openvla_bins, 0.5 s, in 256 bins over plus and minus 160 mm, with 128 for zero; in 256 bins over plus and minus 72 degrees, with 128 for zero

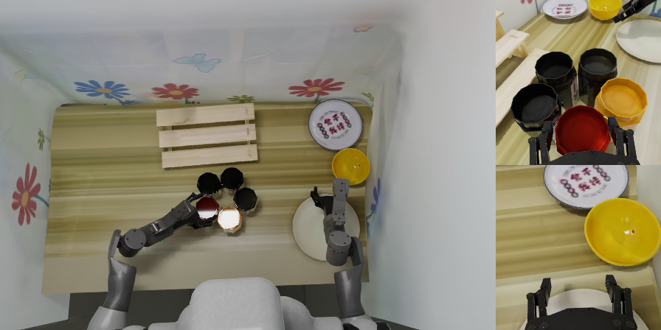R 250 81 1455, 4 -56 83, 100 5 -2, 72. L -124 126 1405, 74 -33 59, 53 82 -20, 72. Camera 1502, 0 -24 -97

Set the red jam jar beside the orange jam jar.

130 126 146 128 128 128 255 120 128 110 128 128 128 255
